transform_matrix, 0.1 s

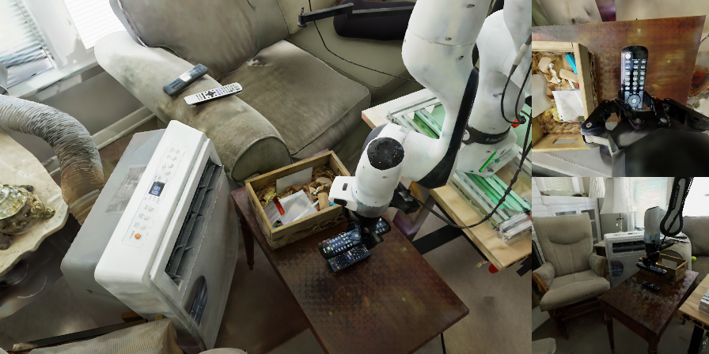R 399 79 142, -3 1 -100, -2 100 1, 51. Camera 806 404 1023, -25 -55 -80, -91 42 0
matrix: -0.999 -0.020 -0.026 0.399 -0.020 1.000 0.007 0.079 0.025 0.007 -1.000 0.142; gripper: 0.051

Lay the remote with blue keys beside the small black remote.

matrix: -1.000 -0.005 -0.022 0.392 -0.005 1.000 -0.001 0.118 0.022 0.000 -1.000 0.116; gripper: 0.011
